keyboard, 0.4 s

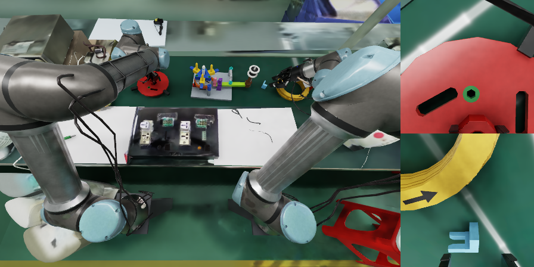R 415 685 601, -54 79 30, -48 0 -88, 50. L -288 715 633, 0 100 -1, -79 0 62, 37. Camera 753, 0 93 38, 100 0 0

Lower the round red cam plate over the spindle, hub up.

R> x1 L> x37
